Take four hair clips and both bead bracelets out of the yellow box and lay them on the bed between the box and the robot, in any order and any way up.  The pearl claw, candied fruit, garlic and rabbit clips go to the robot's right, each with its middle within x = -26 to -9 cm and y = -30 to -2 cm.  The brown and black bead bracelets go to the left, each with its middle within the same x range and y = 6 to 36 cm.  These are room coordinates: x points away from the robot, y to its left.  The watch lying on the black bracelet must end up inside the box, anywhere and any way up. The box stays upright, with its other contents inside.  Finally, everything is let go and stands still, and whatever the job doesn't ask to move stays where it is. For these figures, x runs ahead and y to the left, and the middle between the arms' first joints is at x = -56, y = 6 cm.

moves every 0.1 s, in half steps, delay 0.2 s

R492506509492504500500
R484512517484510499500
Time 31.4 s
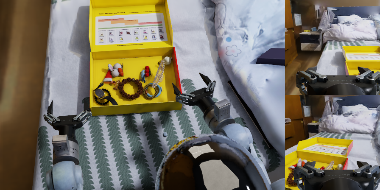C562 R540768410461531587591498542104e594762259 L441761388493521597600504506104e466763229

R473508523476514499490e476516556
R471506523471516500490e558502604
R473500523472514498484
R476506519471514494489
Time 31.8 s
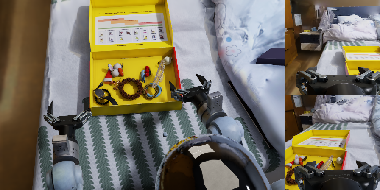C562 R537772413468544584594504533099e593764268 L441761388493521597600504506104e466763229

R478512518469516492485e573454672
R478510520469514492490e525460654
R481504523471514494486
R483504523470516496490
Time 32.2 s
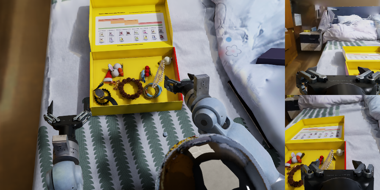C562 R533774416479563575598509520082e610758298 L441761388493521597600504506104e466763229

R481504521472518498486e448480591
R483506521472518498491
R481510521470516498487
R483510521468518497490e543364656
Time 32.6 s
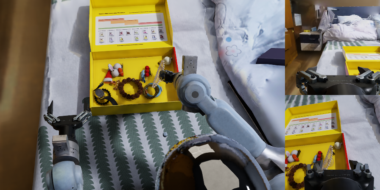C562 R529775419489579560599510505066e604752320 L441761388493521597600504506104e466763229

R489510522468520495481e580306684
R519508537470522488486e542312654
R510506541471520490491
R492512529471518494500
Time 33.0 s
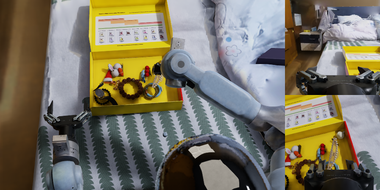C562 R523778421494591540599510492048e603732344 L441761388493521597600504506104e466763229

R490514527473518494500e444422556
R494514527476518495500e444436542
R497510526482514496500
R500514518490508498500
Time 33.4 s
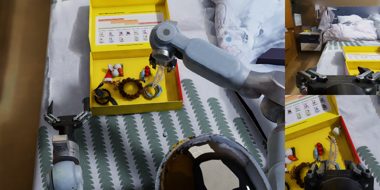C562 R521781425501598520598503478043e596713358 L441761388493521597600504506104e466763229

R501514513494504499500
R498514508494504499500e487472512
R494512507e487468514
R501510513498502498500
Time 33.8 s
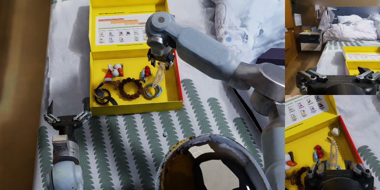C562 R520784428503599512596501473043e589709361 L441761388493521597600504506104e466763229

R499514506
R499508504
hold
hold
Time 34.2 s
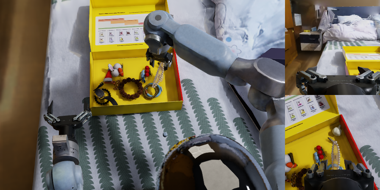C562 R519786430503599510596500472043e586706363 L441761388493521597600504506104e466763229

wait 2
R500520502
R501536506
R507552506
R509556508
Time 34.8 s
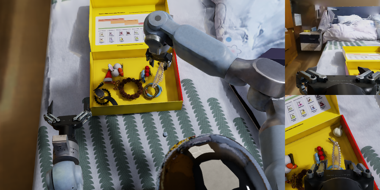C562 R519788430503599510596500472043e586707363 L441761388493521597600504506104e466763229

R507548504
R505538503
R504526503
R504520501
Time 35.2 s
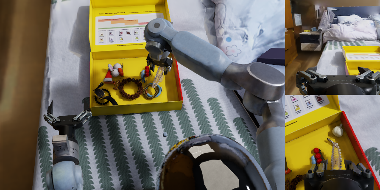C562 R520797432503599510596500472043e583710362 L441761388493521597600504506104e466763229

R502512500498502500494e493494503
R500504500498502500494e493492503
R501496504500500498488
R502498502500500500488
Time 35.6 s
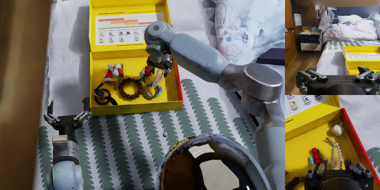C562 R520801432503600509596500472040e582711361 L441761388493521597600504506104e466763229

R502498500500500500488
R502498502500500500488
R502498502500500500488
R502498500500500500488
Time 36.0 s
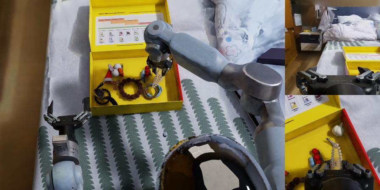C562 R520801432503600509596499472025e582710362 L441761388493521597600504506104e466763229

R500498500500500500489
R500498500500500500494
R500498502500500500494
R498464498500500500494
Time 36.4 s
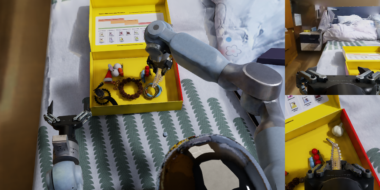C562 R520801432503600509596499472021e582710362 L441761388493521597600504506104e466763229

R497428495502502500504
R492406498
R491406496
R495444497
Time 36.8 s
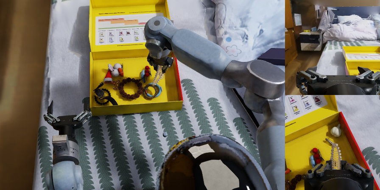C562 R521793431504599509596499471021e584707362 L441761388493521597600504506104e466763229

R496478501
hold
hold
hold
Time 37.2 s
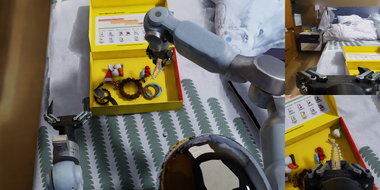C562 R519783431503599510596500471021e587704363 L441761388493521597600504506104e466763229

R520484482
R537468467498498500500
R547466461
R542472454
R545476450
R529486469
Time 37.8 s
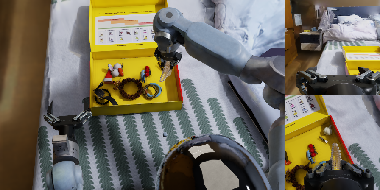C562 R528779424504600509596499471021e597702362 L441761388493521597600504506104e466763229

R528492471502496500500
R541494458
R555496450500496500500
R527498467e540480486
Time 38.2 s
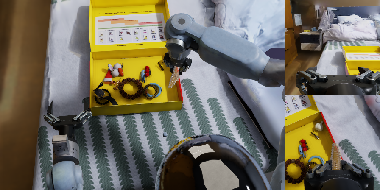C562 R536776417503599509596499472021e608700359 L441761388493521597600504506104e466763229

R528500465e538478485
R543496460
R555498452
R528500465
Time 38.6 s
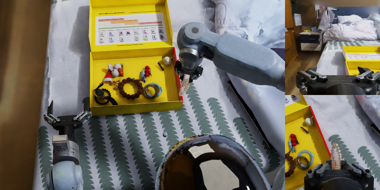C562 R544776409503600509596499474021e619697355 L441761388493521597600504506104e466763229

R528500465500496500500
R541500458e549478469
R555502450e558476459
R531498468
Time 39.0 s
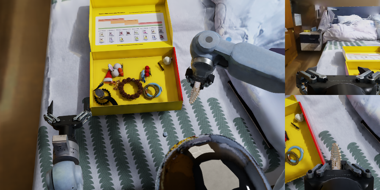C562 R553776401503600509597499474021e628695349 L441761388493521597600504506104e466763229

R529498469500496500500
R541500458
R556504448
R529502467
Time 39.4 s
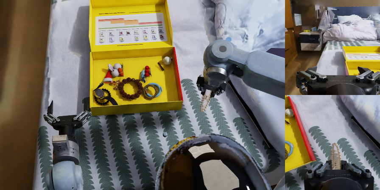C562 R561776394503599509597499475021e637692342 L441761388493521597600504506104e466763229

R527516469500496500500
R536530465e532486462
R549540453
R531550468
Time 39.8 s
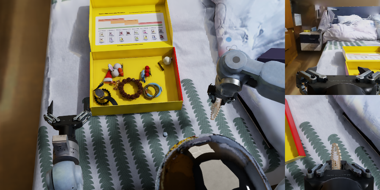C562 R569778386503599510597499476021e644690334 L441761388493521597600504506104e466763229

R519558479
R514556482
R514544491
R509526496
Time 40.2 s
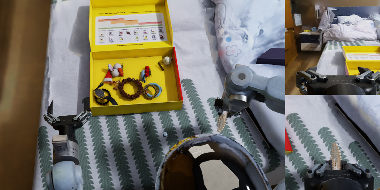C562 R575788380503599510597499477021e648690329 L441761388493521597600504506104e466763229

R504522499
R502524500
R502524498
R502518500
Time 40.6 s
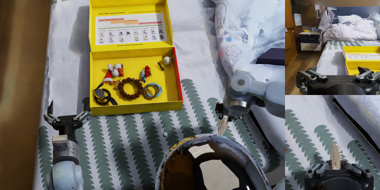C562 R576794380503599510597499477021e648691329 L441761388493521597600504506104e466763229

R502516500
R502516500
R502516500
R500510500
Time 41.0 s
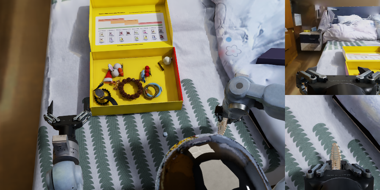C562 R576798379503600509597499477021e648692329 L441761388493521597600504506104e466763229

R500508500
R500508502
R500506502500498500514
R500502502500498500512
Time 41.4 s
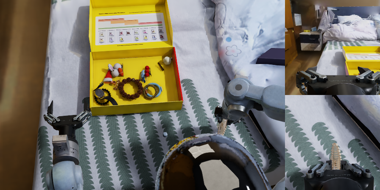C562 R576799379503600509597499477021e648693329 L441761388493521597600504506104e466763229

R500502502500500500508
hold
hold
hold
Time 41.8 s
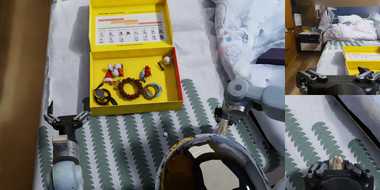C562 R576800379503600509597499478032e648693329 L441761388493521597600504506104e466763229

hold
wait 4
R499472496
R497444493
R478416510504498503500
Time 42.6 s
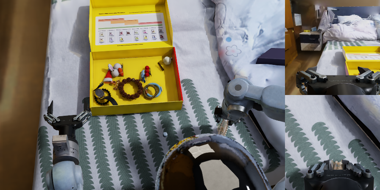C562 R577800379504600509597499477032e648693330 L441761388493521597600504506104e466763229

R461406522
R447432538504496501500
R441464549504494501500
R445482548502494500500
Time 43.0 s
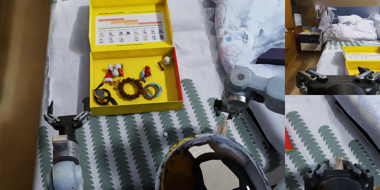C562 R572785381503600509597499478032e647690331 L441761388493521597600504506104e466763229

R451486551
R448492553502496498500
R448496553502494498500
R448496555502494500500
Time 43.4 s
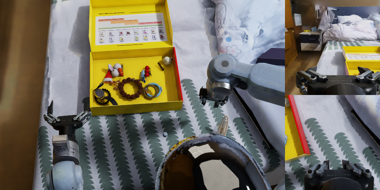C562 R560782390503599511598499482032e638692341 L441761388493521597600504506104e466763229

R452494555502496500500
R450494555504496501500
R448496553504494499500
R448496555502494498500
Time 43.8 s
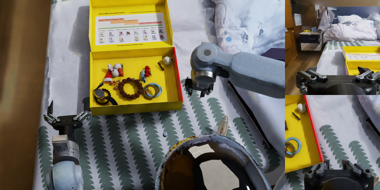C562 R549782400502599512599499486032e628694349 L441761388493521597600504506104e466763229

R450496555502494500500
R452496555502494500500
R450494555502494500500
R448494555504496499500
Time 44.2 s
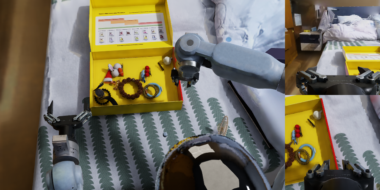C562 R538782409502599513600499491032e616695356 L441761388493521597600504506104e466763229

R450494555504496499500
R448496553502494500500
R452496555502496500500
R454500556502498498500
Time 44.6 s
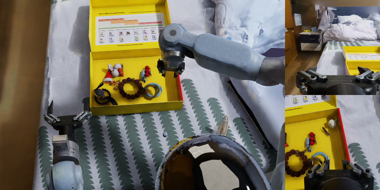C562 R526782419501599515600499496032e603696361 L441761388493521597600504506104e466763229

R452502555502496498500
R454504554
R465518552502498500500
R474530546
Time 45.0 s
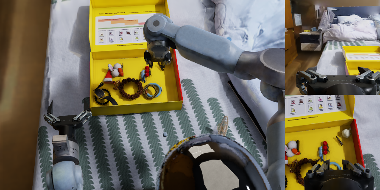C562 R515783429501599516600499500032e590696365 L441761388493521597600504506104e466763229

R484534536
R486528528
R494516517
R502516511
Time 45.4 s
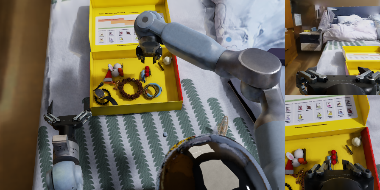C562 R509788437500599517600500501032e578698365 L441761388493521597600504506104e466763229

R503520507
R502522502
R504518503
R501514504
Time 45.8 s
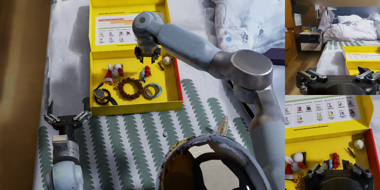C562 R508792439500599517600499501032e574700365 L441761388493521597600504506104e466763229

R501514504
R502514502
R502514502
R500508502
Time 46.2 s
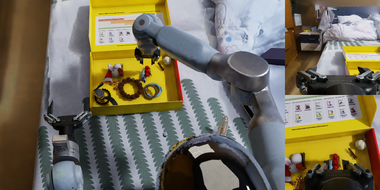C562 R508795440500599517600499501032e572701365 L441761388493521597600504506104e466763229

hold
hold
hold
hold
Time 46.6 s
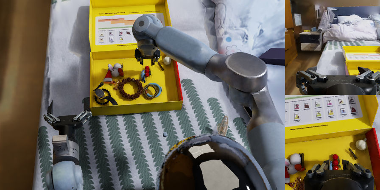C562 R508796440501599517600499500032e571702364 L441761388493521597600504506104e466763229

R502504502
R502510502
R502516502
R500516502
R502510500
R502510500
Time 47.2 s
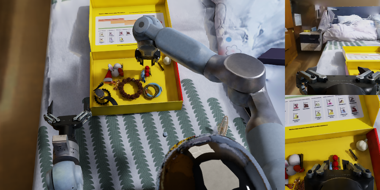C562 R508798441500599517600499501032e571702364 L441761388493521597600504506104e466763229

R502514502
R502516502
R502516502
R502512502
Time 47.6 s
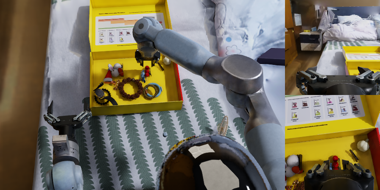C562 R508800441500599517600499501032e569703364 L441761388493521597600504506104e466763229

R502512502
R500512502
R502516502
R502516502
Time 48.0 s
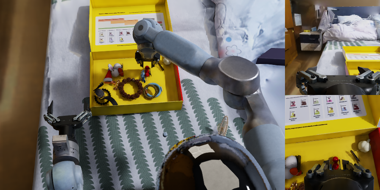C562 R508803442500599517600499501032e568704363 L441761388493521597600504506104e466763229

R502510500
R502506500
R500506502
R500508502
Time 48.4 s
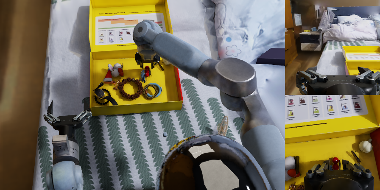C562 R508805442501599517600499501032e566705363 L441761388493521597600504506104e466763229

R500508500
R502508500
R502510500
R500508500
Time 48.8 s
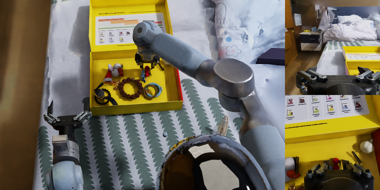C562 R508807443501599517600499501032e565706362 L441761388493521597600504506104e466763229

R502510500e494494501
R500500500
R500500500
hold
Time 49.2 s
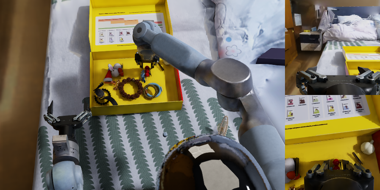C562 R508807443500599517600500501032e563705362 L441761388493521597600504506104e466763229

hold
R500500498
R500498498
R500498498500500500494
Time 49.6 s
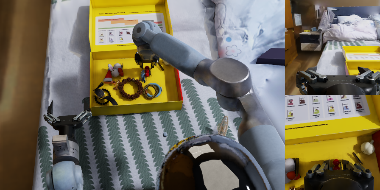C562 R508807443501599517600499501032e563705363 L441761388493521597600504506104e466763229

R500498500500500500494
R500498500500500500488
R500498500500500500488
R500498500500500500488
R500498500500500500488
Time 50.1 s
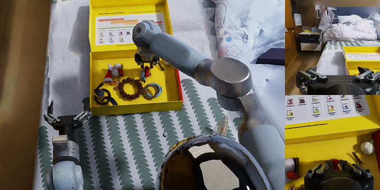C562 R508807443501599517600499501023e563705363 L441761388493521597600504506104e466763229

R500498500500500500494
R500498500500500500494
R500480498500500500494
R501462496500500500504
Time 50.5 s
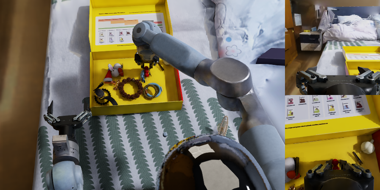C562 R508807443501599517600499501022e564704363 L441761388493521597600504506104e466763229

R495436497
R491424492
R489430492e535482507
R491444492e528492504
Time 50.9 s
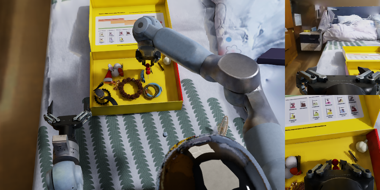C562 R509798442502599516600498500022e568701364 L441761388493521597600504506104e466763229

R491474494
R494492499
hold
hold
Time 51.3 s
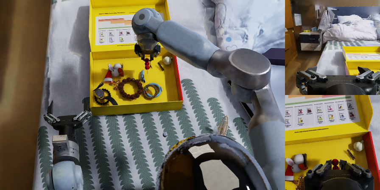C562 R508789441501599517600499501022e573698365 L441761388493521597600504506104e466763229

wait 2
R512480482
R524462464
R531460451
R526468442
R531474439
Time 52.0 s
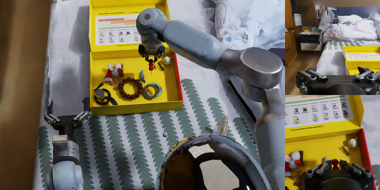C562 R513785437501599517600499499022e581697365 L441761388493521597600504506104e466763229

R514484462
R516490460
R529494447
R543496439
